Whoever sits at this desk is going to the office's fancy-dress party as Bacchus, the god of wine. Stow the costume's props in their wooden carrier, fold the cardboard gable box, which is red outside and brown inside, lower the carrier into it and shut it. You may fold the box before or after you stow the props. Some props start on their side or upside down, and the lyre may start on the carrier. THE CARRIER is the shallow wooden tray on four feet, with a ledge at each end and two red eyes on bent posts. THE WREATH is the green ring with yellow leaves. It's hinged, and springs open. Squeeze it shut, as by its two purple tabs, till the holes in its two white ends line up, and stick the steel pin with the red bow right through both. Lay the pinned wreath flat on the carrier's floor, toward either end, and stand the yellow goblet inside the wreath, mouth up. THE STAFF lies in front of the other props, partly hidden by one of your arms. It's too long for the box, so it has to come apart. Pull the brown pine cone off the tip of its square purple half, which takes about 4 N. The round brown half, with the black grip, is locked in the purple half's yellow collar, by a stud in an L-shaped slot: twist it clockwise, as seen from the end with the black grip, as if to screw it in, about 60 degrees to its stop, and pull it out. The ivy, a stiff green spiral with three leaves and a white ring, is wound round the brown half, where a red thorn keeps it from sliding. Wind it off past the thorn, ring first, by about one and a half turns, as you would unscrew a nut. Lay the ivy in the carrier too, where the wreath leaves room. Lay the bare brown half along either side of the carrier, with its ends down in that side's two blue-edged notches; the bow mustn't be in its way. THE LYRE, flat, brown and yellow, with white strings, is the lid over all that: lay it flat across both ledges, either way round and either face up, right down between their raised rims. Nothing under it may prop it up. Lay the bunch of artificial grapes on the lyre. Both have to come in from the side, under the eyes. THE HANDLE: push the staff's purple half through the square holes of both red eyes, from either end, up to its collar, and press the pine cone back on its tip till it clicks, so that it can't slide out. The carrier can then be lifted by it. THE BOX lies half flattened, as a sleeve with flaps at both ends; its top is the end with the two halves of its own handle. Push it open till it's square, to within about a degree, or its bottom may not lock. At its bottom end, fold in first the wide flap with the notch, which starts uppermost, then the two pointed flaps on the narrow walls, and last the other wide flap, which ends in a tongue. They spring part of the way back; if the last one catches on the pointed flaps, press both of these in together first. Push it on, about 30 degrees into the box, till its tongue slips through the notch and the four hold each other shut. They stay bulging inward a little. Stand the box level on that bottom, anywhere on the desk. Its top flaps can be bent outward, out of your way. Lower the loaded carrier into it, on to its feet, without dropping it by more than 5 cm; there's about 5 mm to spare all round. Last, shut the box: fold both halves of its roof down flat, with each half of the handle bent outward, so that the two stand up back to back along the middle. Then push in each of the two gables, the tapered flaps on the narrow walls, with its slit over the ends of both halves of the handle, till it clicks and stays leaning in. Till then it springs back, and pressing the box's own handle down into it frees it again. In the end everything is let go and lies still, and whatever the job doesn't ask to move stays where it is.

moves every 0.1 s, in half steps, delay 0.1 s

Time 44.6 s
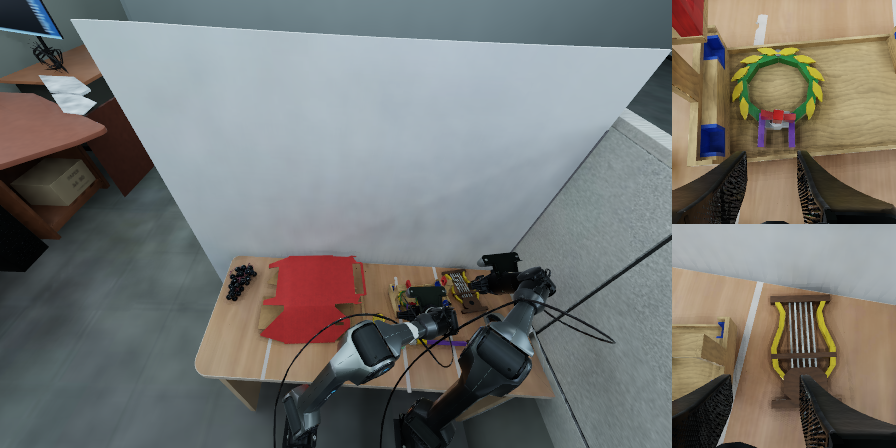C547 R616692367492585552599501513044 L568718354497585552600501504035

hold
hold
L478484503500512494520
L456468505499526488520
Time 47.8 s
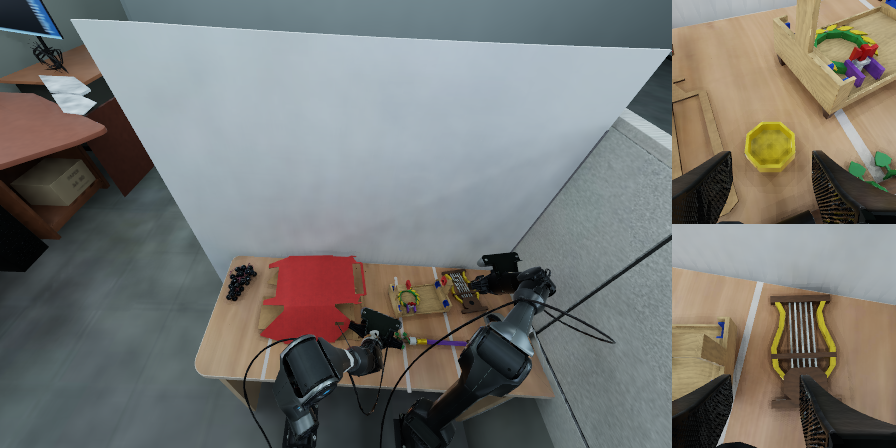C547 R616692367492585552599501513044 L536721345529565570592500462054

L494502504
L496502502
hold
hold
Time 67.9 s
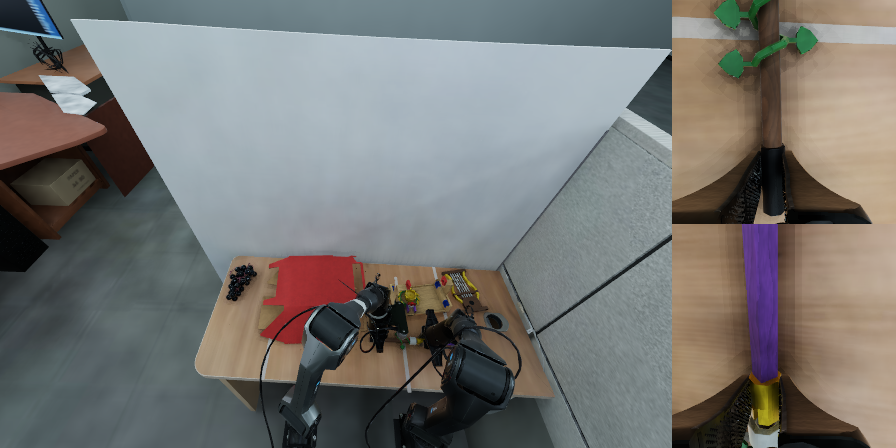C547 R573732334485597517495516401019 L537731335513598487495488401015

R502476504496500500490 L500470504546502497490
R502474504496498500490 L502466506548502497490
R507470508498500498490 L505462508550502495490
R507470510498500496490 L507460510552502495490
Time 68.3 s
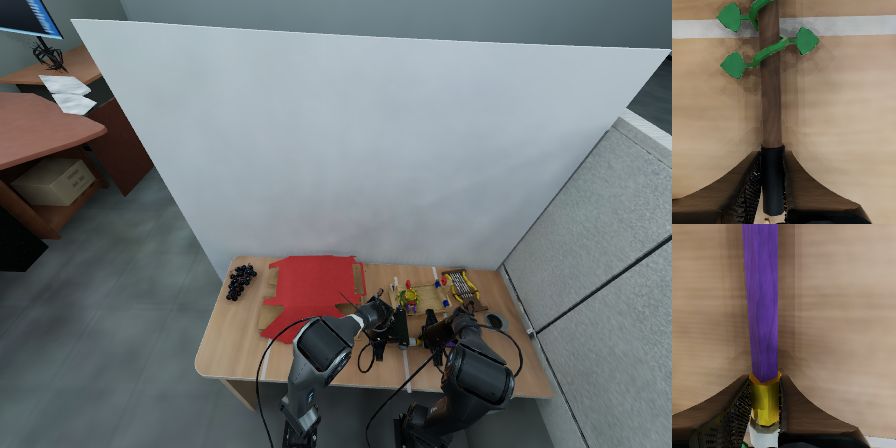C547 R572730333482598512495511401019 L536729334512599510495511401015

R509470509 L509458511552502493490
R509470509498500496490 L511458511552502493490
R511468511 L511458513552502493490
R511470511498500494490 L513464511551502491490
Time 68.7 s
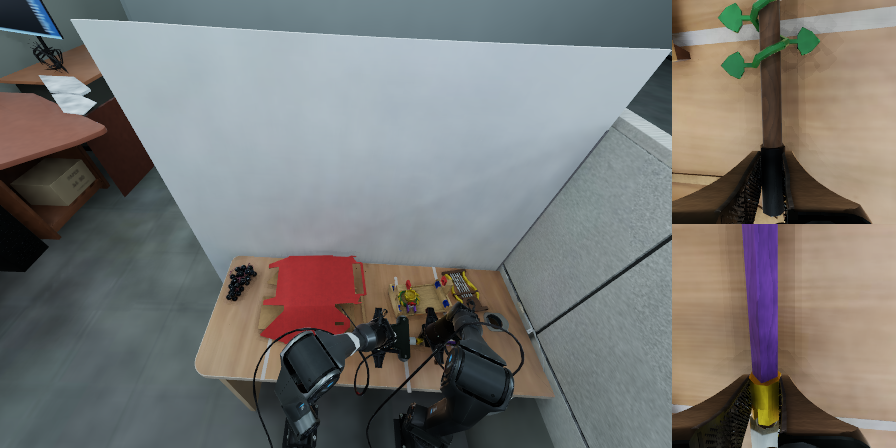C547 R572727332481598508495507400019 L535725335513593535494536407015

R511472511498500494490 L513470511551502491490
R511476509496500494490 L513476511549502489490
R509476509494500496490 L513480509549502491490
R509478509494500496490 L509482509549502491490
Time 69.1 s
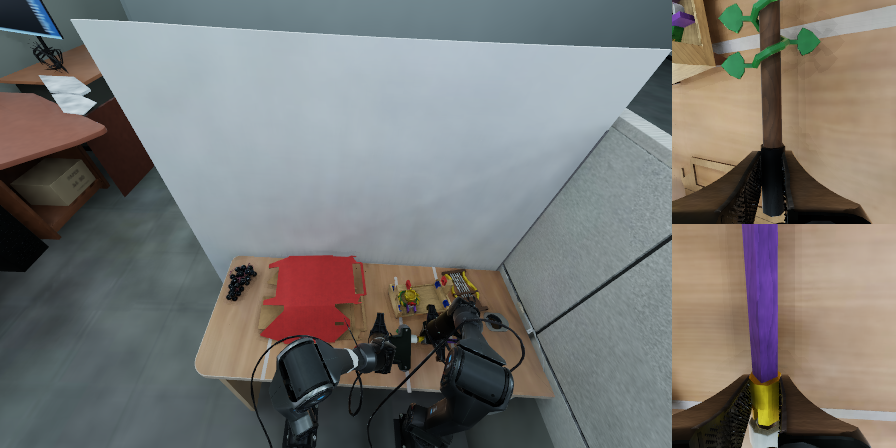C547 R573725333483598505495504400019 L536723335516580558495559419015

R507482510494500498490 L511484507550504493490
R505486508 L511488507536504496490
R505488508 L510488505520504497490
R505490508 L508490503510502497490
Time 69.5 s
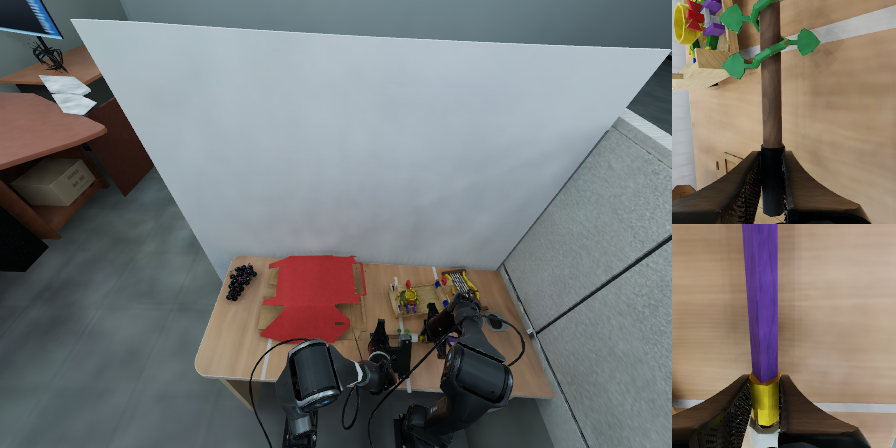C547 R573724333483598502495501400019 L536722336518567572496573432015

R505490508 L506492502506502498490
R505490508 L506492502
R505492508 L506492504
R502496506 L506494502
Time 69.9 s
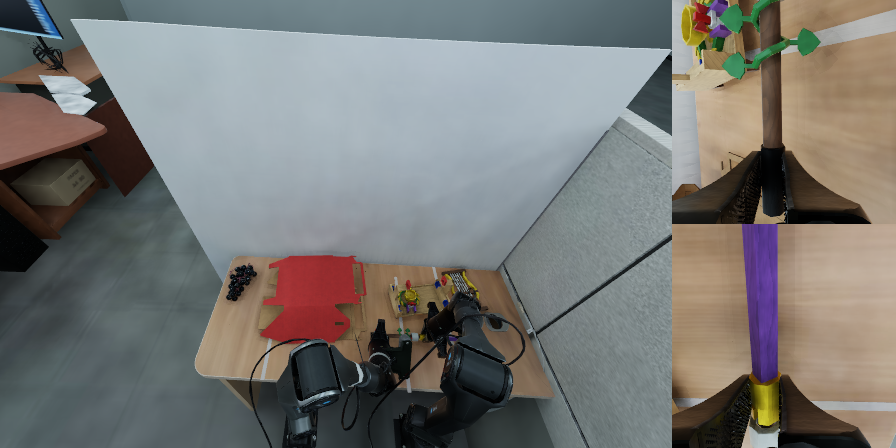C547 R573723334483599502495501400019 L537721336518566573497575433015

R502498504 L504496500
L504498500
hold
hold
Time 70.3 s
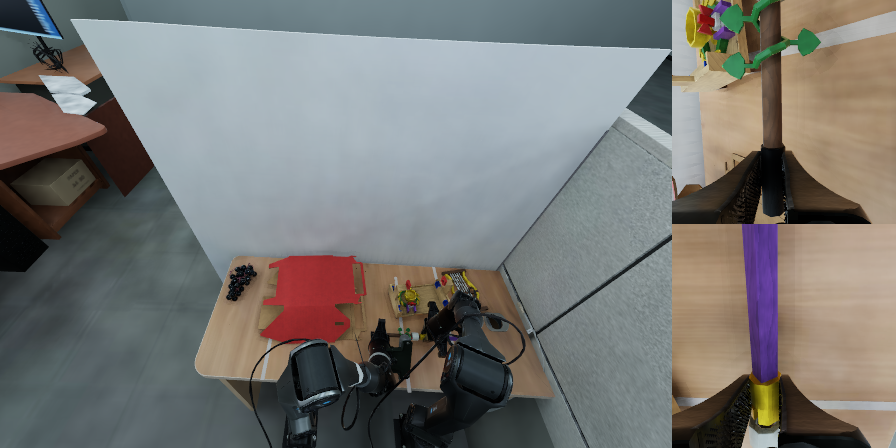C547 R573722334483599501496501400019 L537721336518565574496575434015

L502500498494502500490
R500500502502500500490 L502500498490500501490
R510500501 L502500498486500501490
R520498501 L502500498484500501490
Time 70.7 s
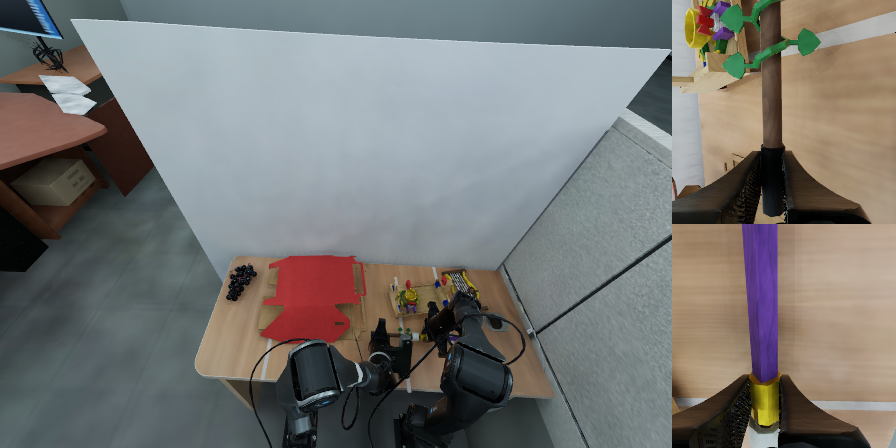C547 R573722333483599501496500400019 L537721336518567572496574432015

R528498500 L502500498486502499490
R534498502 L498500498492502499490
R534498502
R532500502 L496500500
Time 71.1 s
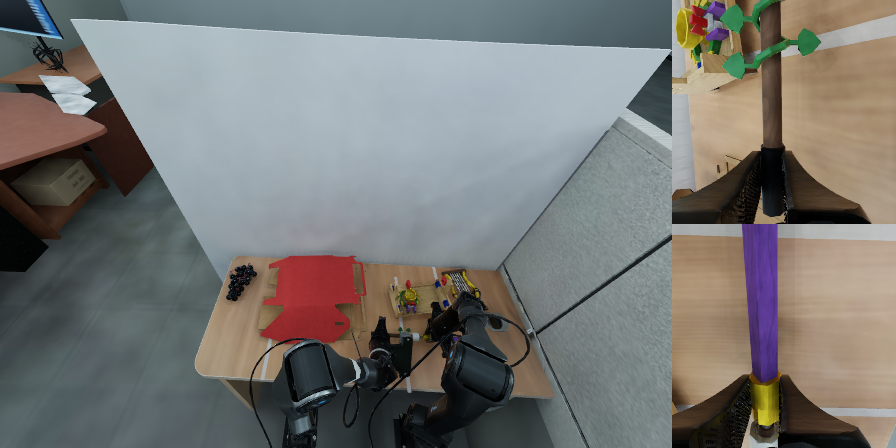C547 R577722333483598501496500400019 L537721336519570569496571429015

R528500502 L496502500
R526500502 L494502498
R524500502 L494500498
R522502497 L492498503
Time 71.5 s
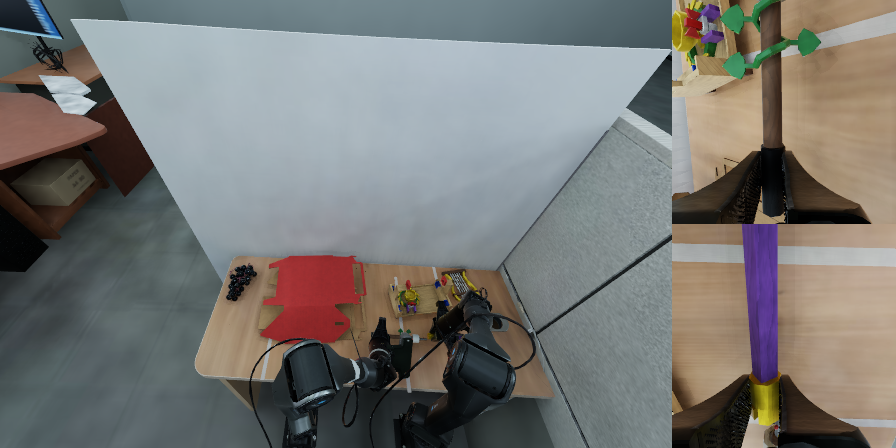C547 R581722334483599503495502400019 L537722335519571568493570429015

R516504493 L492494507
R509504491 L492494507498494498490
R505506492 L490494507500494498490
R503506492 L490494507500494496490
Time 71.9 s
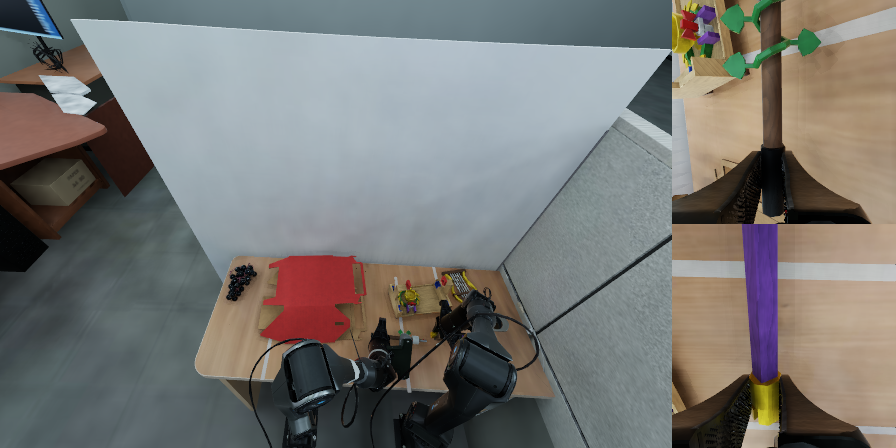C547 R583722335484599504495503400019 L537722335520571567492570429015

R503506492 L494494504500494496490
R502504494 L492496505500494496490
R502504494 L494498504500494496490
R500502496 L494498504498494498490
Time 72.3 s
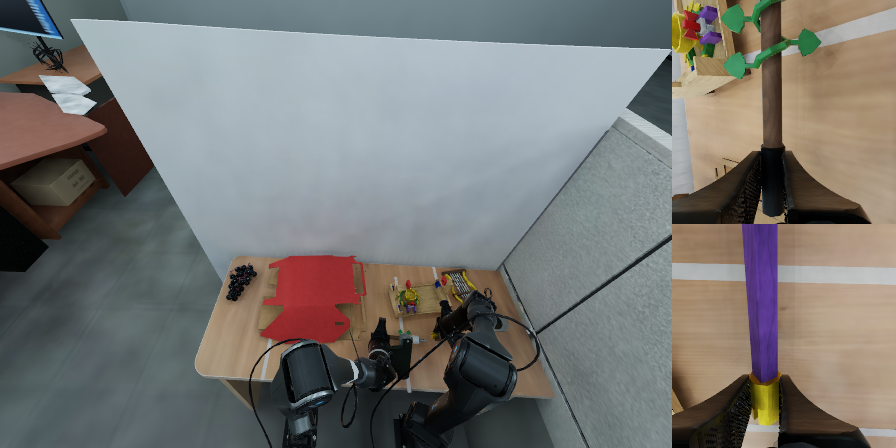C547 R583722334483599503495503400019 L537721335520571568493570429015

R500502496 L494498504
L496498502
hold
hold
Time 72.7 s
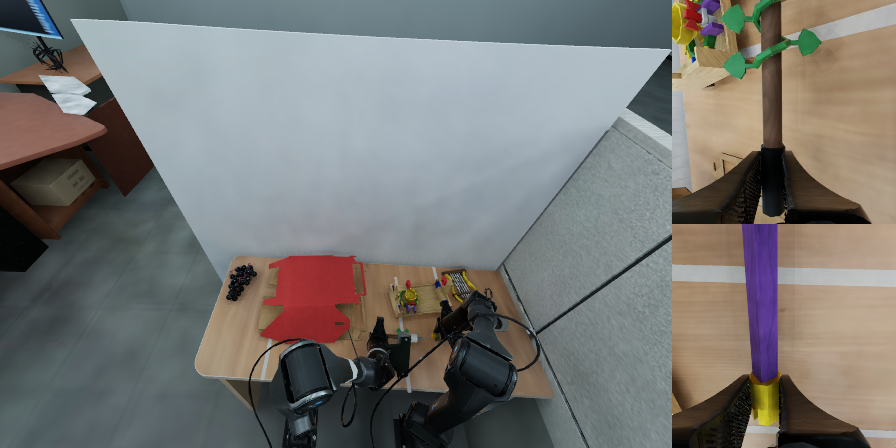C547 R583722334484599503496503400019 L535721336518572567495569428015

hold
hold
L504498502
L504498502
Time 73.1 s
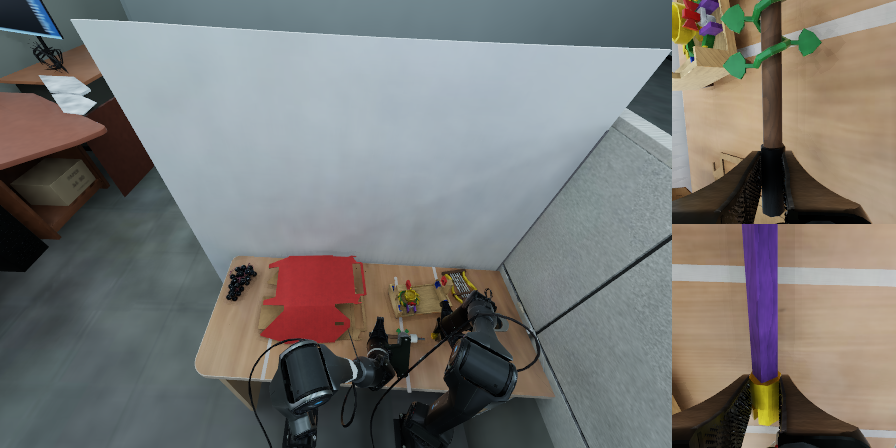C547 R583722334483599503496502400019 L535721336518572567494569428015

hold
hold
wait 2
R496508500510502497490 L481482513502502496490
R494514500518502497490 L464464528504504494490
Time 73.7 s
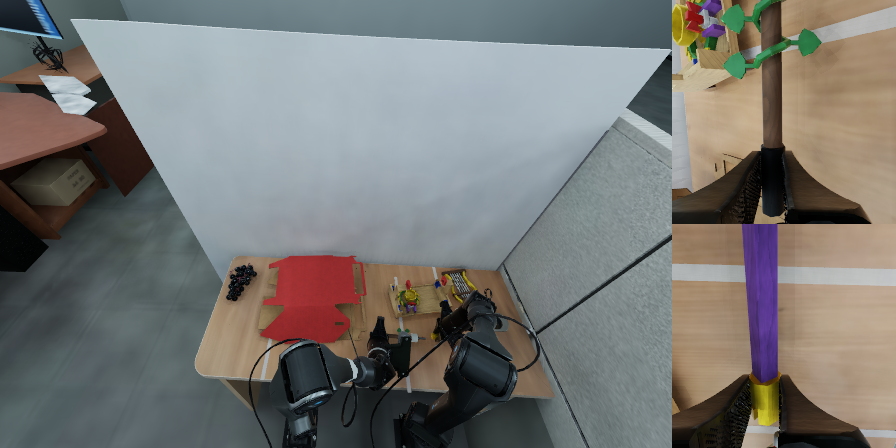C547 R583723333483599502496502400019 L535720336519571567496569428016

R492518503526504494490 L448452538503508492490
R497506508522502497490 L460470525502508498490
R499512512516502497490 L459474523504510498490
R499522512512502497490 L454472525506510496490
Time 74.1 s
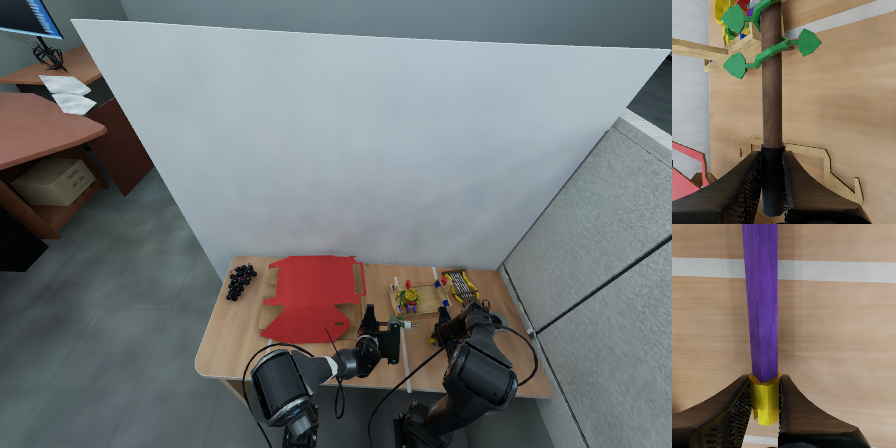C547 R582727332485598511496510401019 L529712343524568569498571430016

R499532510512502497490 L442464534505510492490
R499524508510502499490 L459476521504508496490
R501516508506502500490 L461478521506510498490
R501510508 L456478525508510495490
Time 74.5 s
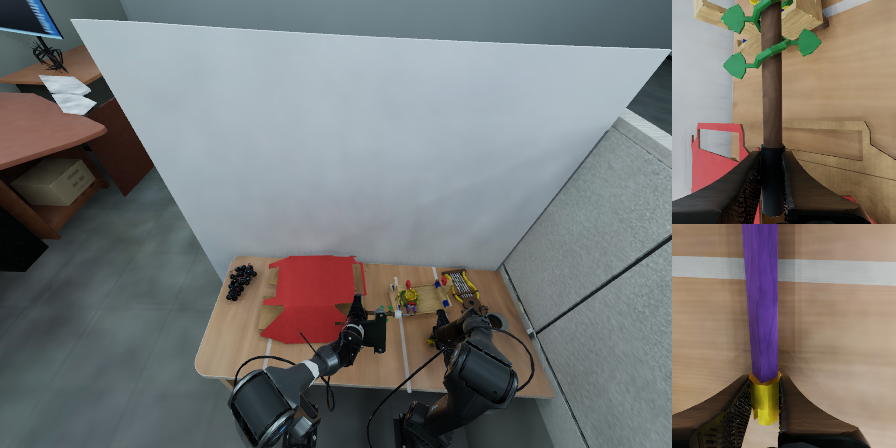C547 R582731333486598515496515401019 L521706349528564571500574433016

R500510506 L444472536508508493490
R498508504 L447470540510510495490
R498504504 L449472544510512495490
R498502504 L451468547512512493490
